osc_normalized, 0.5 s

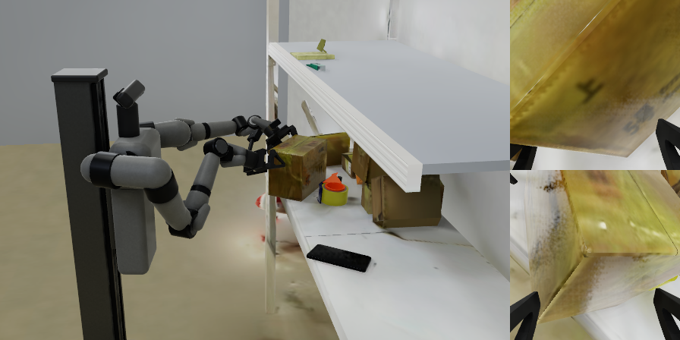R 445 305 115, 76 50 -43, 65 -62 44, 89. L 516 508 104, 62 -62 -48, -77 -39 -50, 89. Base. Camera 427 -1640 814, -2 94 -34, 100 2 0

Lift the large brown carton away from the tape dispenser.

[0.000, 0.004, 0.002, 0.005, -0.002, 0.000, -0.98, 0.007, 0.007, 0.039, 0.018, -0.028, 0.002, -0.99, 0.000, 0.000, 0.000]
